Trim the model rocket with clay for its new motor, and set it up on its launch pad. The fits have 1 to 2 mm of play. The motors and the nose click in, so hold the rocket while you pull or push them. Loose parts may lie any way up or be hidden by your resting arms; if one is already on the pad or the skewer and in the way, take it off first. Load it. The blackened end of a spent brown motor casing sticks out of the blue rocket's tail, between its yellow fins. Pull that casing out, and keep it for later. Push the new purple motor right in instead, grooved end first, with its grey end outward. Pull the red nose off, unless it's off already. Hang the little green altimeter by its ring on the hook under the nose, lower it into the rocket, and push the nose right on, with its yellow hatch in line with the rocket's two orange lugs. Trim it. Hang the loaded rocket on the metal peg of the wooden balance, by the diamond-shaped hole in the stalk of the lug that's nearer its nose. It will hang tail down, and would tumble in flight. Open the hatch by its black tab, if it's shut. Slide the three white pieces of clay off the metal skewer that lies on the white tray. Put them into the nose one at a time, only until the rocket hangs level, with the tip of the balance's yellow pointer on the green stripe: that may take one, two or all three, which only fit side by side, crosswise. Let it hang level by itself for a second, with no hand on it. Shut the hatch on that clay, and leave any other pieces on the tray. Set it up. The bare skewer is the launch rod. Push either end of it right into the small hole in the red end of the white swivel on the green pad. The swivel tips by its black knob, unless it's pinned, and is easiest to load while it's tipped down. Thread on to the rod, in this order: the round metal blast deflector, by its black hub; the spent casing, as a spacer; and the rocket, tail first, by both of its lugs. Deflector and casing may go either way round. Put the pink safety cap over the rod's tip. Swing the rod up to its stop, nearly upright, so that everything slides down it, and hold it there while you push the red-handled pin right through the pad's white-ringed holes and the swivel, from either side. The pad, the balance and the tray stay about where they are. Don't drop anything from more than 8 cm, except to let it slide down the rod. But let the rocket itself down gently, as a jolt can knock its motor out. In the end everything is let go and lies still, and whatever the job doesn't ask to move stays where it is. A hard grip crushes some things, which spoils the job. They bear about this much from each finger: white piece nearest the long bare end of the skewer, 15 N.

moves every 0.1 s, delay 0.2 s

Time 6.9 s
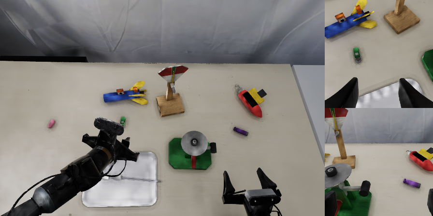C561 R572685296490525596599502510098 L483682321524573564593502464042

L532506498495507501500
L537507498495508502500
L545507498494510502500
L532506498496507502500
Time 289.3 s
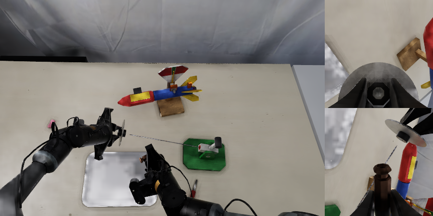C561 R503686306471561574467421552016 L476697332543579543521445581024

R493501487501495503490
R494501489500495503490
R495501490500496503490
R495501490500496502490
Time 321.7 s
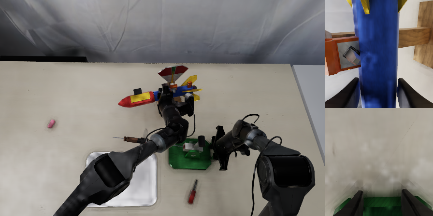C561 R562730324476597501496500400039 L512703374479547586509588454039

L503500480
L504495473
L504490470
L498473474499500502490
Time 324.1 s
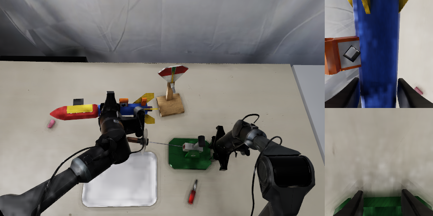C561 R562730324476597501496500400040 L467671337475563574493575434039

L477501474497506500490
L473503470496506501490
L480502477497505500490
L479503478497505500490
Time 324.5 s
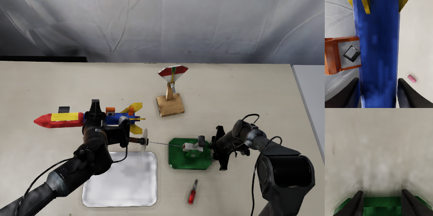C561 R562730324476597501496500400040 L457672329477565572490572431039

L476505478497506500490
L471506475496507501490
L480505481497506501490
L480506481498507500490
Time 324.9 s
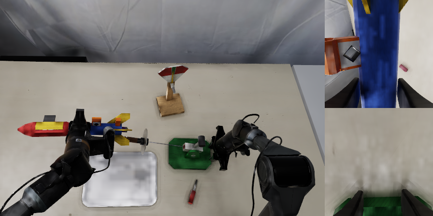C561 R562730324476597501496500400040 L447673322478568570487569428039

L476507481498508500490
L471508478498508500490
L470513487500507502490
L472518497503507503490
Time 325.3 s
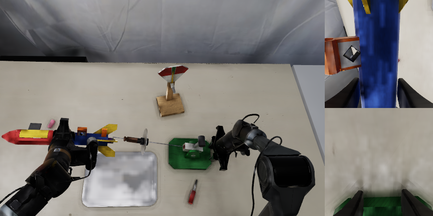C561 R562730324476597501496500400040 L437675316479571568484566426039

L482524512504506503490
L491526523504505502490
L498526529504505501490
L504531528502505499490
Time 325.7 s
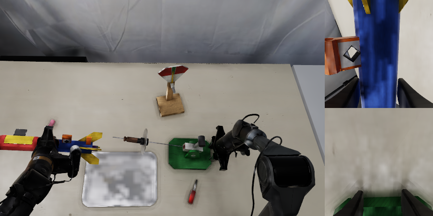C561 R562730324476597501496500400040 L427682316478569569480566428039

L507533523501506497490
L510531518500506496490
L510520512500505497490
L515515506500504497490
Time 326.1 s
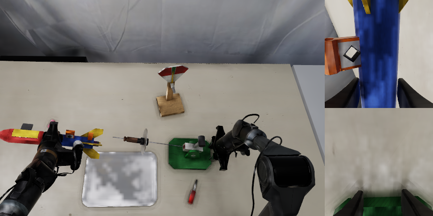C561 R562730324476597501496500400040 L426694325480569569478566428039

L519512503500503497490
L520512501500503497490
L518509500500503498490
L517507498500503498490
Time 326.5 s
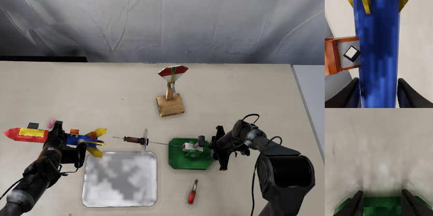C561 R562730324476597501496500400040 L429698327482570569478566428039

L516505497499503499490
L515505497
L513505496
L512504497
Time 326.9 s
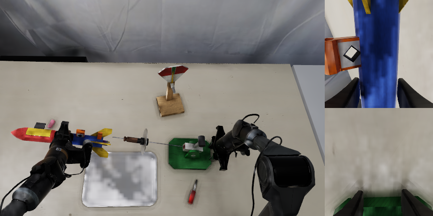C561 R562730324476597501496500400040 L433699327485570570478566429039

L512503497
L510503498
L507502498
L505501498
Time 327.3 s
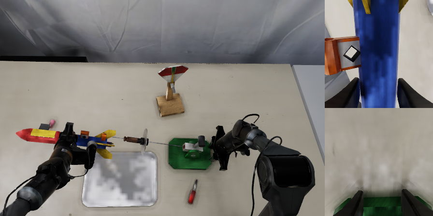C561 R562730324476597501496500400040 L436700327485570569478566428039

L504500498
L504501499
L504501499
L503500499
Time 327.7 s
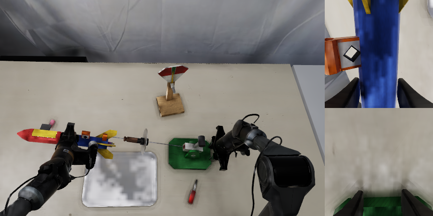C561 R562730324476597501496500400040 L436700327485570569478566428039

L502500499
hold
hold
hold
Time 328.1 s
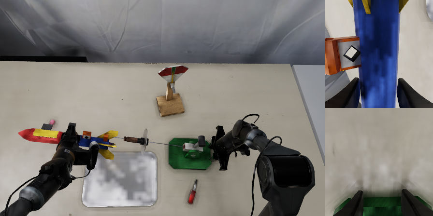C561 R562730324476597501496500400040 L437700327485570570477566429039

hold
L503501499500500499490
L506502498
L505502499
L504502499500499499490
L504503499
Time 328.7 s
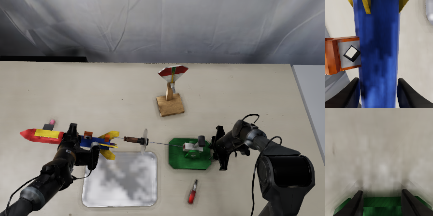C561 R562730324476597501496500400040 L439700326486570570477566429039

L503502499
L502502500
hold
hold
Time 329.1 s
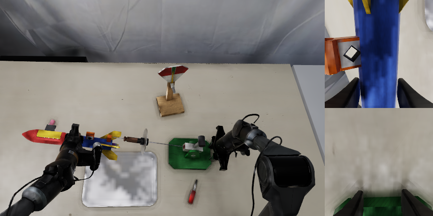C561 R562730324476597501496500400040 L440701326486570570478567429039

hold
hold
L501501500
L502501500
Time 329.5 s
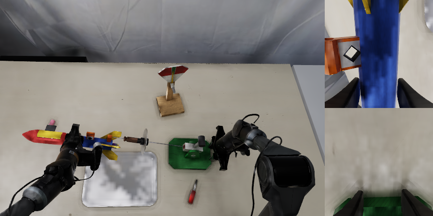C561 R562730324476597501496500400040 L440701326486570570478566429039

L504502500
L505502500
L506501500
L506501500
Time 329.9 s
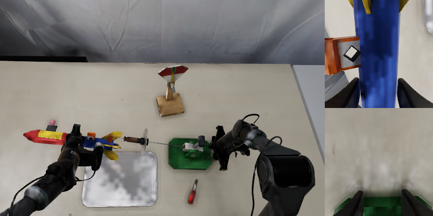C561 R562730324476597501496500400040 L441702326486571570478566428039

L506500500
L507500501
L505499501
L503499502
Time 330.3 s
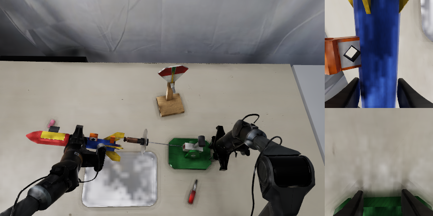C561 R562730324476597501496500400040 L443702326486571569478566428039

L501498502
L501498502
L501498502
L501498502
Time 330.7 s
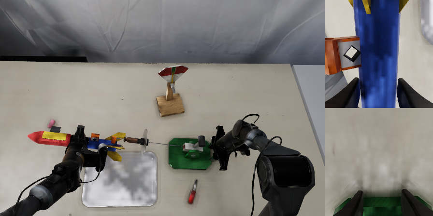C561 R562730324476597501496500400040 L444703326486571569478566428039

L500498501
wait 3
L506500499501500499490
L511501498
L515502497
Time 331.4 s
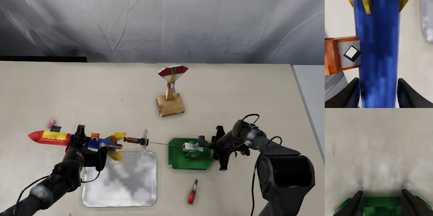C561 R562730324476597501496500400040 L444702326486570570478566428039

L514503498
L513502499
L511502499
L510501500
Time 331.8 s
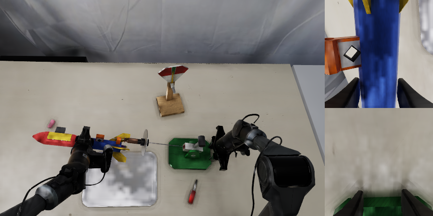C561 R562730324476597501496500400040 L449703325486570570478567429039

L509502500
L509502500
L508501500
L505500500
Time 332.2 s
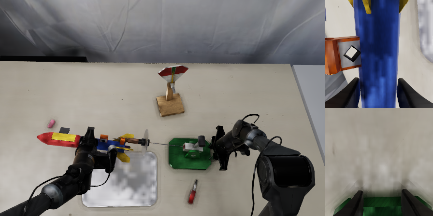C561 R562730324476597501496500400040 L451704325486570570478567429039

L502500500
hold
hold
L504501500500498498490
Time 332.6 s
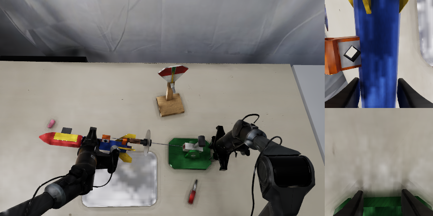C561 R562730324476597501496500400040 L452704325486570570478567429039

L506501499
L508502499
L508502498
L508502498
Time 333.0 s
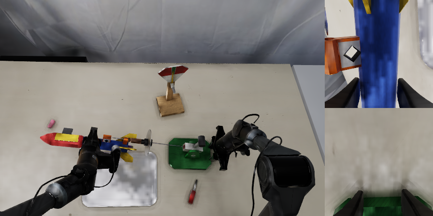C561 R562730324476597501496500400040 L454704325486570570479567429039

L508502499500498499490
L508502499
L508502498
L504501498
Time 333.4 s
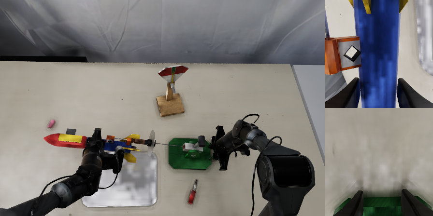C561 R562730324476597501496500400040 L457705325486570570479567429039

L502501499
hold
hold
hold
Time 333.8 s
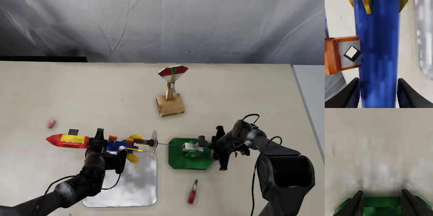C561 R562730324476597501496500400040 L458705325485570570480567429039

hold
hold
hold
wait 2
L507501500
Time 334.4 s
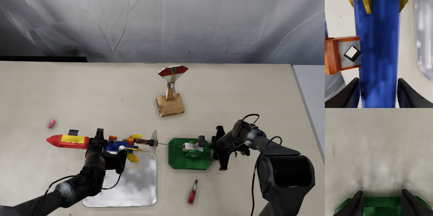C561 R562730324476597501496500400040 L458705324485570570481567429039

L515502500
L520503500
L522504500501501499490
L522505500503501499490
L522505500503501499490
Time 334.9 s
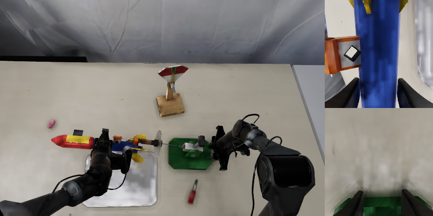C561 R562730324476597501496500400040 L464706325485570570481567429039

L523504501504501500490
L522503502505502500490
L520502502505502500490
L517501502504501501490
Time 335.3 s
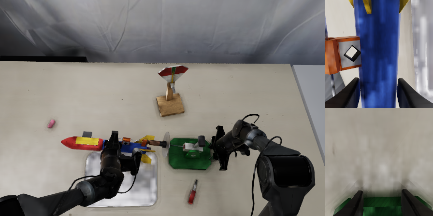C561 R562730324476597501496500400040 L471709324486568572481569431039

L515500502504501501490
L509500502503501501490
L507500502
L506499502
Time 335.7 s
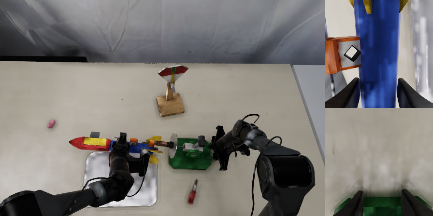C561 R562730324476597501496500400040 L476710325486566574481572433039

L508499502503501501490
L508500502503501501490
L509500502503501501490
L506499502
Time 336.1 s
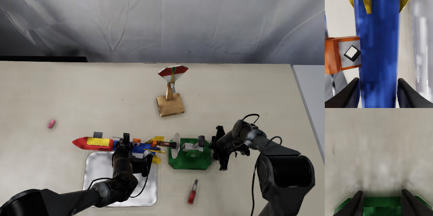C561 R562730324476597501496500400040 L478710325486565575480572434039

L503498502
L500497502
L500497502
L500497502
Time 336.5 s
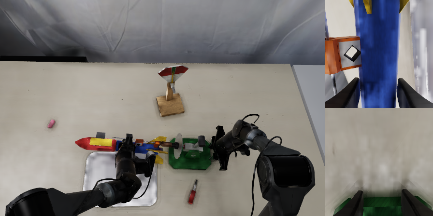C561 R562730324476597501496500400040 L480711325486564576480573435039

L500498501
hold
hold
hold
hold
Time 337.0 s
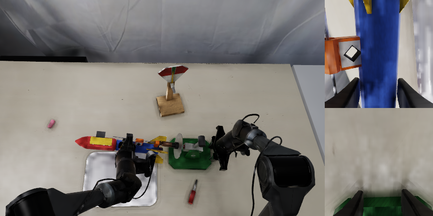C561 R562730324476597501496500400040 L480710325486563576479573436039

L500500500500500500514
L500500500500500500506
hold
hold
hold
